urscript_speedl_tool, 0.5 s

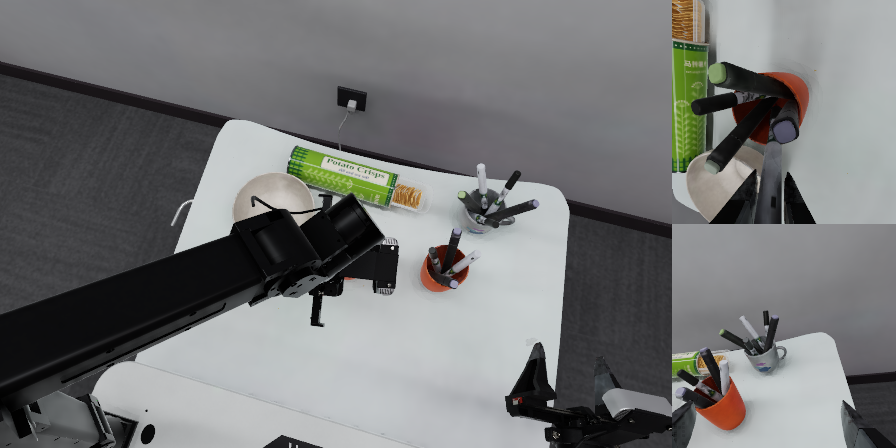R 299 578 22, 14 20 97, 96 23 -18, 88. L -8 623 164, 16 95 27, -10 29 -95, 16. Camera 780, 0 94 33, 100 0 0

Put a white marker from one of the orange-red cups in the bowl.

speedl(in_tool([0.000, 0.000, 0.000, 0.00, 0.00, 0.00]), a=5) # right
rq_move(0) # right
speedl(in_tool([-0.003, -0.012, -0.206, 0.04, 0.03, -0.11]), a=5) # left
rq_move(251) # left
